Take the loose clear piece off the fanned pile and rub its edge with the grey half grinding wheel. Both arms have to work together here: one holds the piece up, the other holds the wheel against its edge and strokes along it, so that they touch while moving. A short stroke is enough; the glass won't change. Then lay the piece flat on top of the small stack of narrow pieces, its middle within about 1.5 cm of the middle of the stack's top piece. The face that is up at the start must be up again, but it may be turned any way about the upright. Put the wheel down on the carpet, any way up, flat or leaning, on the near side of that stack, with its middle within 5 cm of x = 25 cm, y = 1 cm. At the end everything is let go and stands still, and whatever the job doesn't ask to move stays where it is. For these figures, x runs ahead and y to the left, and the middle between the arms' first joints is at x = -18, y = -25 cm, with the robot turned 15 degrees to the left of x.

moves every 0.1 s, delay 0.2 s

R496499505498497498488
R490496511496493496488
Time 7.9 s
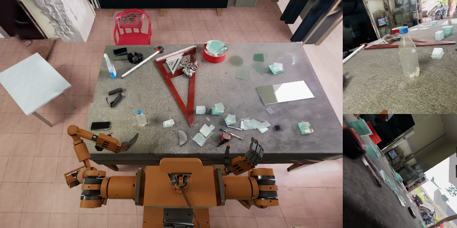C562 R622813353501538593400498502114e619810262 L404808375499535594594469513121e371794302

R489496512494492496505
R489496512494493496500
R489496512495492495490
R488496512495491495489
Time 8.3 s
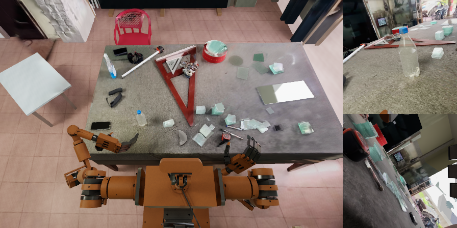C562 R619812357497545589400503495103e624809259 L404808375499535594594469513121e371794302

R488496511494492495500
R489496510495493496500
R489497510495492496490
R488498510494492495489
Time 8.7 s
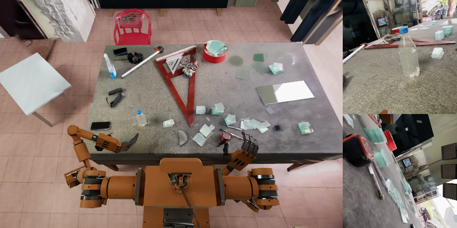C562 R616811361492552585401509485091e629808257 L404808375499535594594469513121e371794302

R488498510493491494500
R490498508495493496500
R490498508495493496490
R488498509494491495489
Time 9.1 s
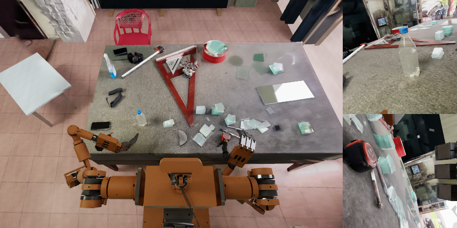C562 R613810365487560579404514474079e637805255 L404808375499535594594469513121e371794302

R487498510493490494505
R491499506495494496500
R490500506495494497490
R488500508493491495489
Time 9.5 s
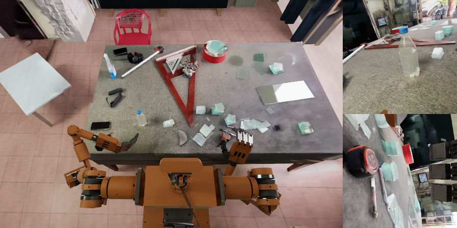C562 R609809369483568571409518462069e645802254 L404808375499535594594469513121e371794302

R487499508493490494500
R487499508492490494500
R486500508491490494500
R488501507493491494500
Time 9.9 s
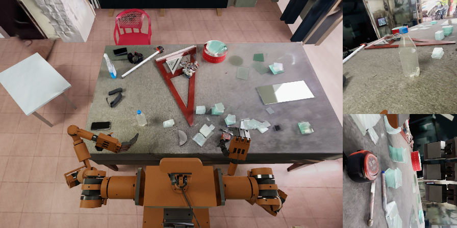C562 R605809372481575563415520451056e651799253 L404808375499535594594469513121e371794302

R488501507493490494500
R487501507491489493500
R489501505493491495500
R488502505492491495500
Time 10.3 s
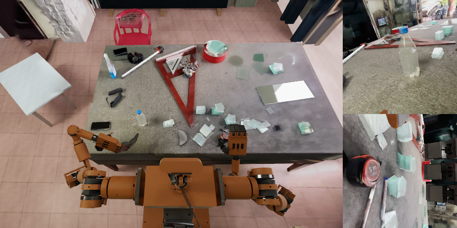C562 R601809375481584551424520438056e659794253 L404808375499535594594469513121e371794302

R486502506490489493500
R489501504493491494500
R489502504493491494500
R486502506490488493500
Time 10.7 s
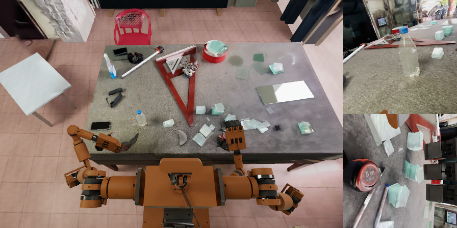C562 R596810378483591537436518426056e667789256 L404808375499535594594469513121e371794302

R490501504493491495500
R491502503493491495500
R487503504490488493500
R485504504488487491500e502498509
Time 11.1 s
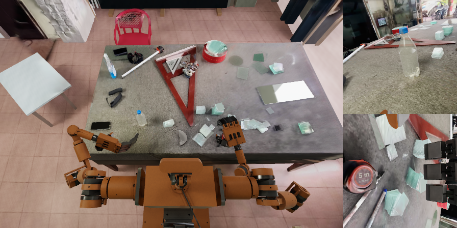C562 R593810380487596525447514416056e671786259 L404808375499535594594469513121e371794302

R486503504489487491500e493506508
R486503502488486492500
R486503501488486493500
R490502499492492497500
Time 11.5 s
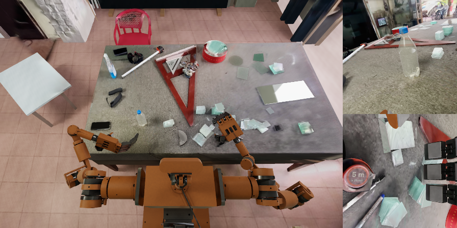C562 R588811383498600508466506406056e669787262 L404808375499535594594469513121e371794302

R494505502497492496500
R491504501498487499500
R492501500498489500500
R492500499497489501500
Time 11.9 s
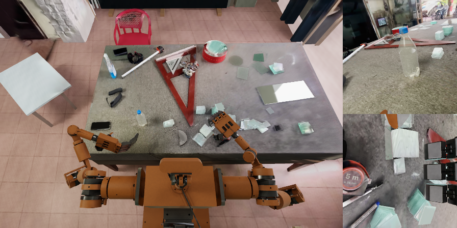C562 R584812384502600500480501402056e664792267 L404808375499535594594469513121e371794302

R492502501499488500500
R490502499498488501500e491507517
R491501500498489500500
R492502500498489500500
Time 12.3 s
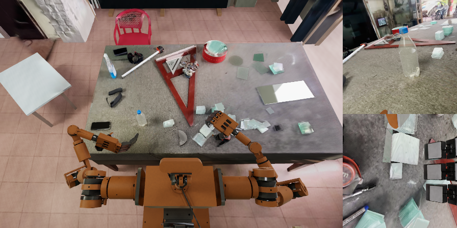C562 R582813384502600498495498400056e667790276 L404808375499535594594469513121e371794302

R493502500498489500500
R494501499499492500500
R495501499499492499500
R495502499499492499500
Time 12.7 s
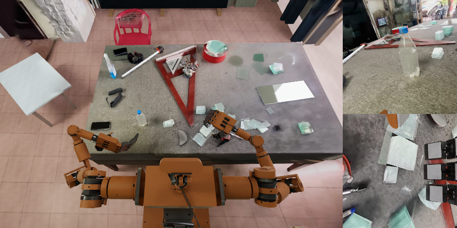C562 R580814385503600496509496400056e665791283 L404808375499535594594469513121e371794302

R495501500499492500500
R495501499498492500500
R496501499499494500500
R496501499499494499500
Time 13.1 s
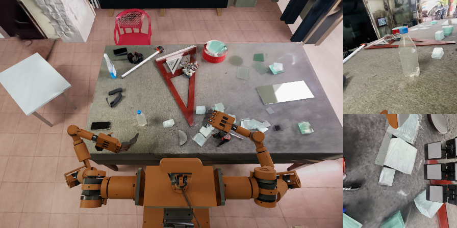C562 R579814385504600495519495402056e663791289 L404808375499535594594469513121e371794302

R496502499499492499500
R497502499499492500500
R496501499499492500500
R496501499499493499500
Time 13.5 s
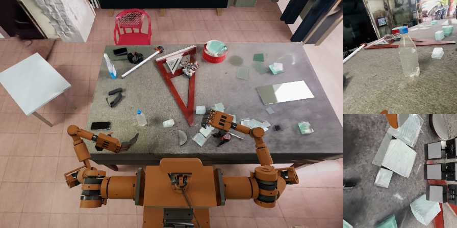C562 R578815385505600495528493404056e661791295 L404808375499535594594469513121e371794302

R496501499499492499500
R496501499498490499500
R496501499498489499500
R497501500499491500500
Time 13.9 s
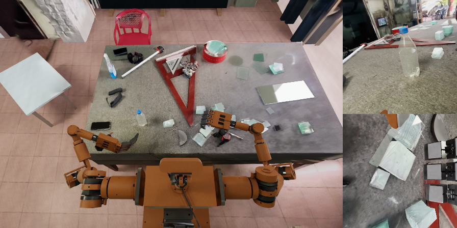C562 R577815385506600494537492408056e659790301 L404808375499535594594469513121e371794302

R497501499499488500500
R497501499498484499500
R497499499498489499500
R498499499499497499500
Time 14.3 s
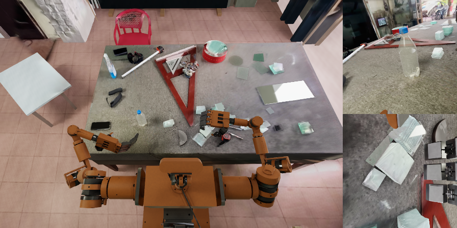C562 R576816385508599493554490417056e655788311 L404808375499535594594469513121e371794302

hold
hold
hold
hold
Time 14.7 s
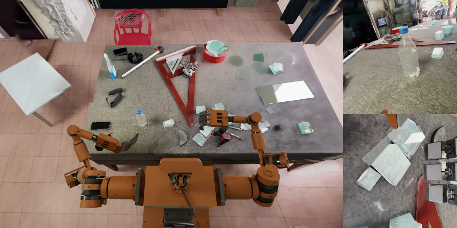C562 R575815385508599493557490418056e652786316 L404808375499535594594469513121e371794302

R485514500e490505502
R455539499e472515502
R448545495e467517501
R471524494e482509500
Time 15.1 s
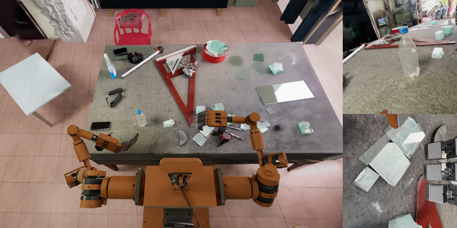C562 R568822386508599493556490418056e649788316 L404808375499535594594469513121e371794302

R493505498
hold
hold
hold
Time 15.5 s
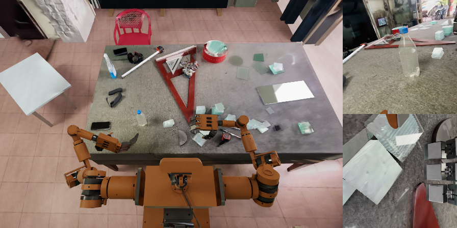C562 R560829384509599492557488419056e643792316 L404808375499535594594469513121e371794302

hold
R500501500
R500502499
R500503499
R499503499
R499503499
R500502500
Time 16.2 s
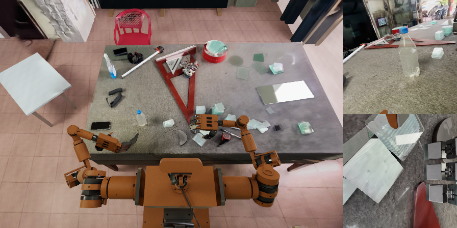C562 R561829384509599492557489418056e643792316 L404808375499535594594469513121e371794302

R500502500500499500500
R500502499
R499503498
R499503499
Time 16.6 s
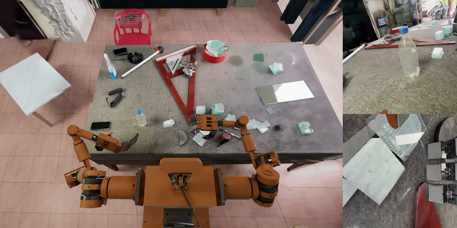C562 R561830384509599492557488419056e643792316 L404808375499535594594469513121e371794302

R499502500
hold
R500502499
R500503499
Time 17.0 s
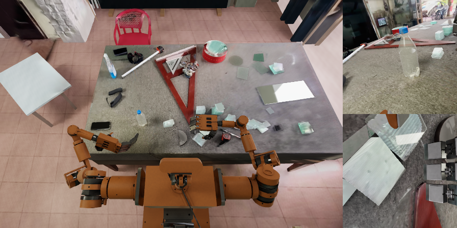C562 R560831384509599492557489419056e642792316 L404808375499535594594469513121e371794302

R499502500
R500502500
R500502499
R499502499
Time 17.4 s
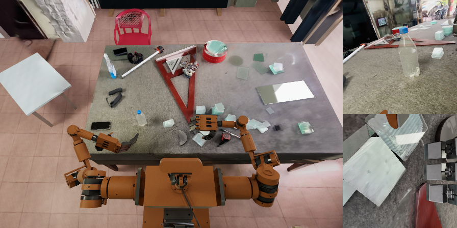C562 R560832384509599493557489419056e642792316 L404808375499535594594469513121e371794302

R499503499
R500503499500499500500
R500503499
R499502499
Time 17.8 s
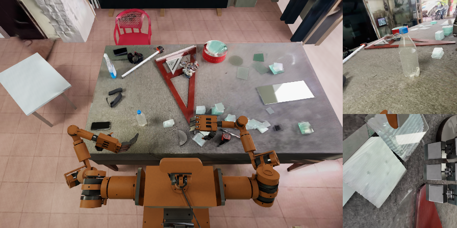C562 R560833383509599492557489419056e642792316 L404808375499535594594469513121e371794302

R499502500
hold
R500502500
R500502499
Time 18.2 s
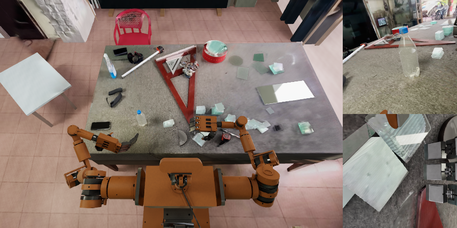C562 R560834383509599492558488419056e641792316 L404808375499535594594469513121e371794302

R500502499
R500502500
R500502500
R500502500
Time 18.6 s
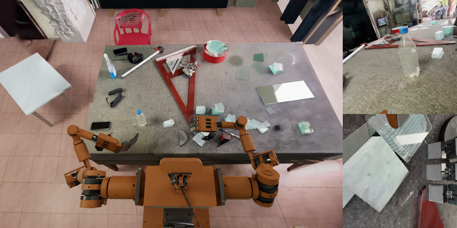C562 R560835383509599493558489419056e641792316 L404808375499535594594469513121e371794302

R500502500
R500500500
R500500500
hold
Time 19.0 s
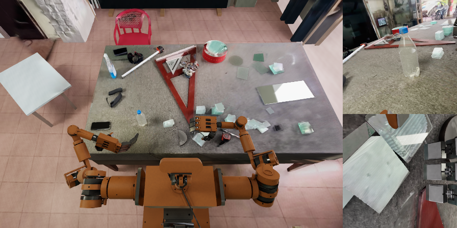C562 R560835383508599492558489419056e641792316 L404808375499535594594469513121e371794302

hold
R500501500500500500495
R500503500500500500495
R500502500500500500486
R500500500500500500483
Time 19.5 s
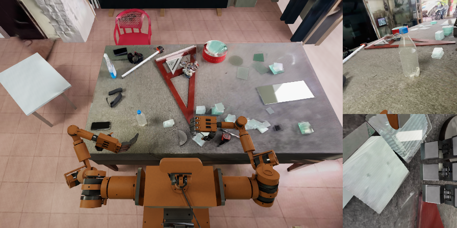C562 R560835383508599492558489419051e641792316 L404808375499535594594469513121e371794302

hold
hold
hold
hold
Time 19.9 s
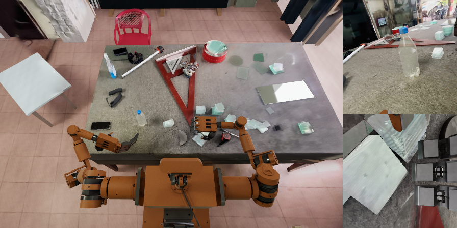C562 R559835383508599492558489419033e641792316 L404808375499535594594469513121e371794302

hold
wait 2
R501495502500501500500
R503490505501502500500
R505485509501504501500
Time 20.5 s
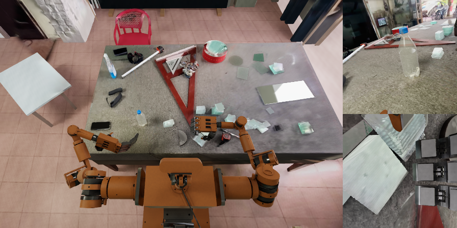C562 R559835383509599492558489419033e641792316 L404808375499535594594469513121e371794302

R507482512501506501500
R509479516501508501500
R511478518501509501500
R512477520502510502500
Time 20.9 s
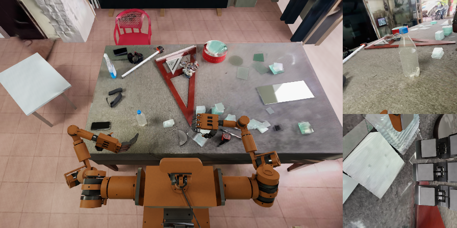C562 R562829387507600493552490415033e644792315 L404808375499535594594469513121e371794302

R512478520502510502500
R511480519501509501500
R510482518501509501500
R509485515502507501500
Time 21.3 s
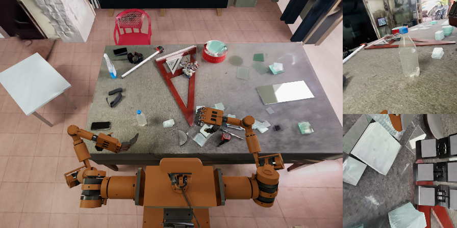C562 R567818396504600494539493408033e648791313 L404808375499535594594469513121e371794302

R508488512501506501500
R504494506500503501500
R501498502
hold
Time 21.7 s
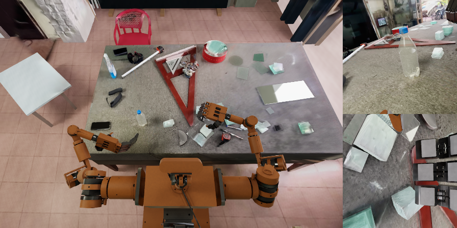C562 R570813401502600495531495405033e650790312 L404808375499535594594469513121e371794302

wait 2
L504502502499499499500e502501501
L517507509497498497500e508503503
L535514517494496495500e517506507
L553519523492495494500e526509510
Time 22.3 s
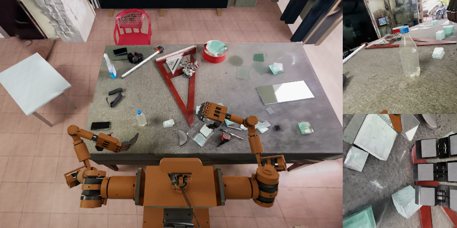C562 R570813401502600495531495405033e650790312 L406809377498537593593468515121e373794302

L570522526490494493500e533509512
L585522526488494492500e538508514
L598521523487496493500e542506517
L607517517487497495500e545503518
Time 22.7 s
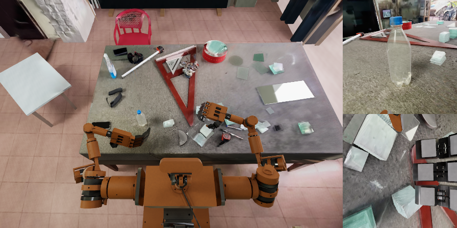C562 R570813401502600495531495405033e650790312 L434819386495551586588462528121e385797307

L613512509488498497500e546500517
L613507501490499499500e545498516
L608503494492500501500e543495514
L598499488494500502500e539493513
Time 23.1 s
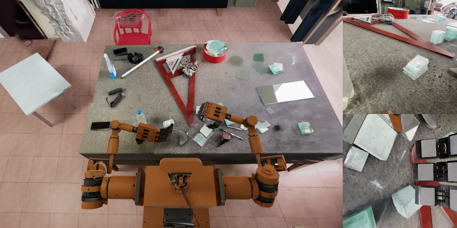C562 R570813401502600495531495405033e650790312 L480825390495566575585464538121e403798313

L585495485497500502500e534493510
L568494484499500502500e528493508
L549495487499500502500e521494506
L529497492e513495504
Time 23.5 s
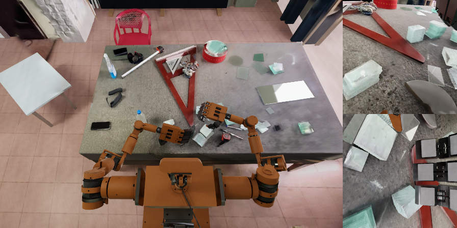C562 R570813401502600495531495405033e650790312 L515824384492570571586469540121e417796317

L511499497e505498502
L502499500
hold
hold
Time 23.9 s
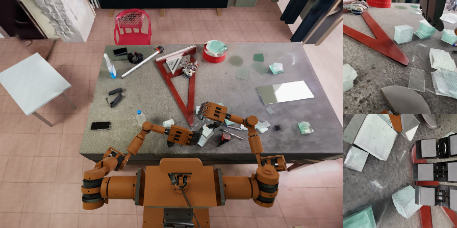C562 R570813401502600495531495405033e650790312 L523823382492571570587470540121e421794318

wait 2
L500504500500500500484
L501507500500500500484
L500507501500500500506
L500506500500500500490
L500506500500500500493
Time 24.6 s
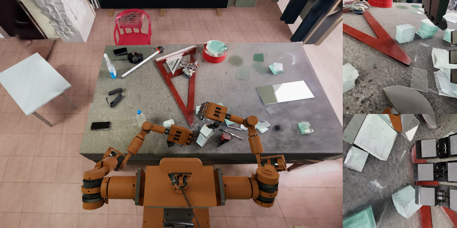C562 R570813401502600495531495405033e650790312 L522825383491570570586470540106e421794318

L501506500
L501505500
L501504500500500500493
L500504500500500500492
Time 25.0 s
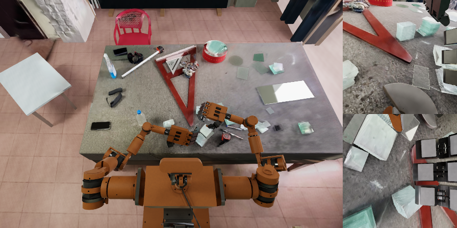C562 R570813401502600495531495405033e650790312 L522827383492570570587470540096e421795318

L500504500
L500503500
L500503500
L500503500
